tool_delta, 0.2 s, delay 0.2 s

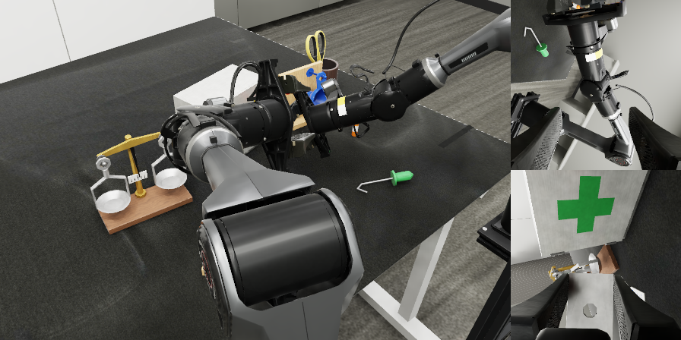R 47 534 772, -86 45 23, 42 89 -17, 43. L 69 380 593, 62 33 72, -12 -86 50, 62. Camera 685, 0 64 77, 100 1 0

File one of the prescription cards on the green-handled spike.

R493463450520496536496 L500500500500500500501
